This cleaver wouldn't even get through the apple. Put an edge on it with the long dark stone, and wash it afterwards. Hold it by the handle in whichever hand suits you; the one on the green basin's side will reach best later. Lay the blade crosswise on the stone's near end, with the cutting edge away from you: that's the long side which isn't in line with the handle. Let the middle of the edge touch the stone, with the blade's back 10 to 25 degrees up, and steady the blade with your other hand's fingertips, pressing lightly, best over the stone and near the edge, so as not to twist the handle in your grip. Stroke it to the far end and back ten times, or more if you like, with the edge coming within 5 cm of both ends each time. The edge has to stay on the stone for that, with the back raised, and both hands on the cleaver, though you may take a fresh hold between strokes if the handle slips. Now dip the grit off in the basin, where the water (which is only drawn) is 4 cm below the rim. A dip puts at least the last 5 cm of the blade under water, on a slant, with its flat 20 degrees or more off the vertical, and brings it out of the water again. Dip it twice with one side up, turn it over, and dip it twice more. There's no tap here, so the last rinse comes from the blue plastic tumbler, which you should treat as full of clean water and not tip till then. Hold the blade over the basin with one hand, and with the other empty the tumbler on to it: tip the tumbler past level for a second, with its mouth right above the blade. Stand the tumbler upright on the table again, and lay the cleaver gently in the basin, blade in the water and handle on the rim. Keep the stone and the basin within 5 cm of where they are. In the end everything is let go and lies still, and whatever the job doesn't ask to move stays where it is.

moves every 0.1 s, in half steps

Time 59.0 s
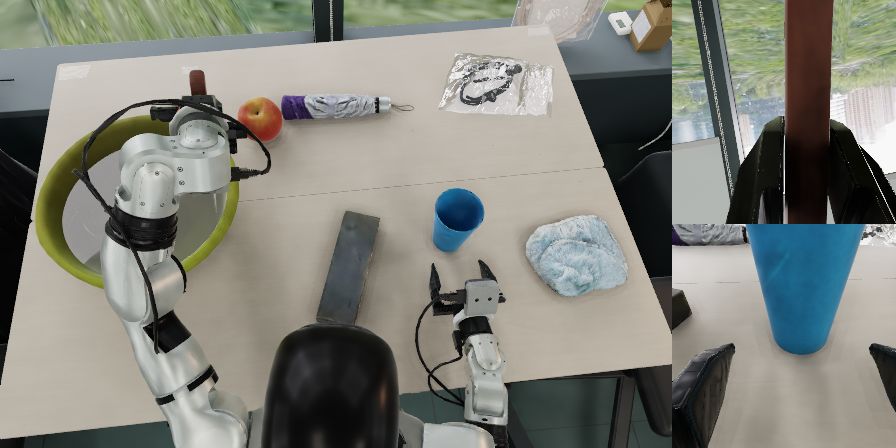C565 R552699323492520598600502508081e550692233 L455624352476551582403481484018e447624289

R503484508506502498500 L475512508500492546490e498494494
R502490504 L477524510500494546490
R502496502 L481530514501496542490
L485524511503496536490
L491512509504498530490
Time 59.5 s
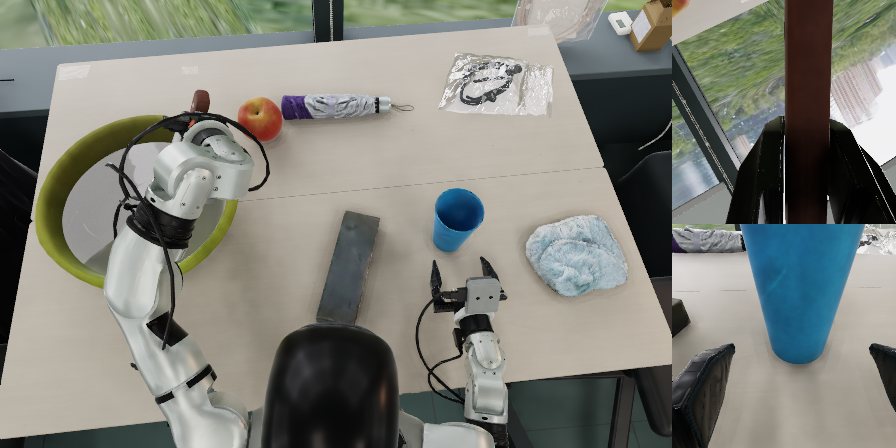C565 R553697324492518598600501508081e550692234 L449636355456547577415450482018e445628291

L496490504507500517490
L498486504509500513490
L498486504509500513490
L496488504507498513490
L496482504509498511490e502486494
